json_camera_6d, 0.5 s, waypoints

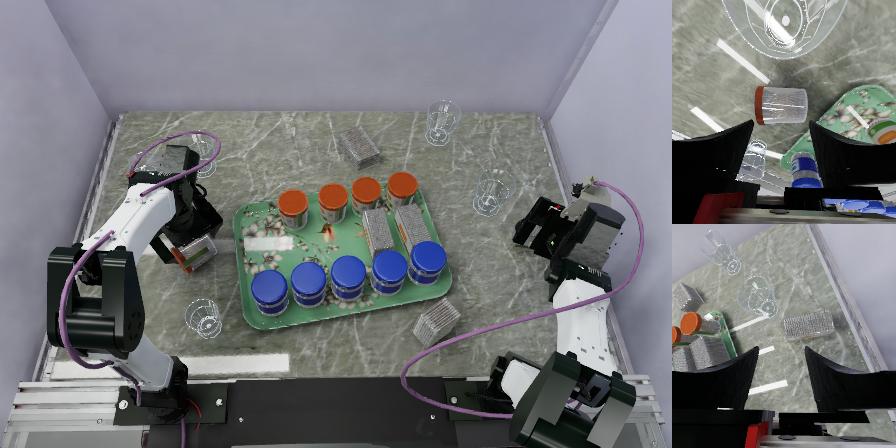R 404 12 967, 10 -47 88, 94 34 8, 72. L -299 42 1001, -24 28 93, 74 -57 36, 86. Camera 962, 2 -51 -86
{"right": {"position": [0.404, 0.012, 0.967], "rotation": [0.339, -0.812, -0.476, 0.936, 0.344, 0.080], "gripper": 0.072}, "left": {"position": [-0.299, 0.042, 1.001], "rotation": [-0.634, -0.770, 0.071, 0.736, -0.573, 0.361], "gripper": 0.086}}

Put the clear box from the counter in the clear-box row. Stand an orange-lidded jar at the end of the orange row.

{"right": {"position": [0.407, 0.013, 0.965], "rotation": [-0.062, -0.943, -0.326, 0.985, -0.110, 0.130], "gripper": 0.071}, "left": {"position": [-0.300, 0.027, 0.950], "rotation": [-0.478, -0.878, 0.029, 0.872, -0.471, 0.132], "gripper": 0.086}}
